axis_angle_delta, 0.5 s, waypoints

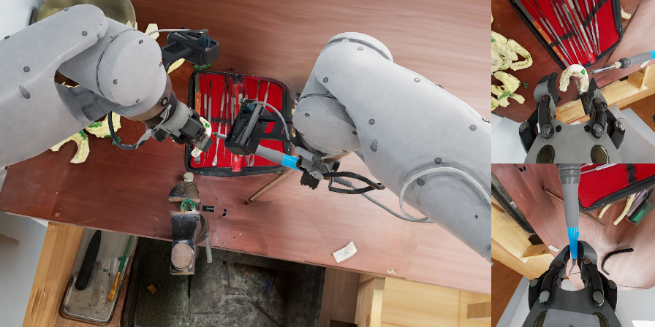R 482 -69 95, 0 0 -100, 98 -20 0, 13. L 502 123 95, 9 -24 -97, -35 -92 20, 55. Camera 237 -12 778, 33 6 -94, 18 -98 0

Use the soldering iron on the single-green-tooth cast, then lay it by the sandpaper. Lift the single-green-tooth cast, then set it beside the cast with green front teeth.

right position: -7.3 -9.9 -3.0; rotation: -0.01 0.10 0.99 2.2; gripper: 0.0
left position: -8.0 17.8 -1.7; rotation: 0.99 -0.08 -0.09 10.3; gripper: 1.4
